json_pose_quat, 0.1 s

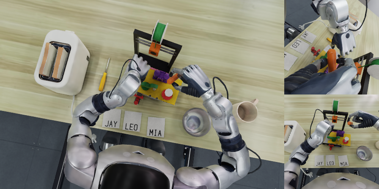R 294 -60 264, -9 82 -57, 83 38 42, 16, tips -6 81 132, -3 111 131, -11 81 86, -26 81 86, -39 85 77. L 325 51 152, -3 13 -99, 93 -37 -8, 35, tips 1 72 135, 0 122 135, 12 82 88, 27 82 88, 40 86 80. Camera 132 14 819, 17 1 -98, 19 -98 2
{"right": {"position": [0.294, -0.060, 0.264], "rotation": [0.252, -0.397, -0.792, -0.390], "gripper": 0.016, "thumb": [-0.006, 0.081, 0.132], "index": [-0.003, 0.111, 0.131], "middle": [-0.011, 0.081, 0.086], "ring": [-0.026, 0.081, 0.086], "little": [-0.039, 0.085, 0.077]}, "left": {"position": [0.325, 0.051, 0.152], "rotation": [0.063, -0.827, -0.559, -0.022], "gripper": 0.035, "thumb": [0.001, 0.072, 0.135], "index": [0.000, 0.122, 0.135], "middle": [0.012, 0.082, 0.088], "ring": [0.027, 0.082, 0.088], "little": [0.040, 0.086, 0.080]}}

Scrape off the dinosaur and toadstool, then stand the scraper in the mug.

{"right": {"position": [0.331, -0.130, 0.282], "rotation": [0.257, -0.488, -0.657, -0.514], "gripper": 0.000}, "left": {"rotation": [0.062, -0.827, -0.558, -0.022], "gripper": 0.033}}
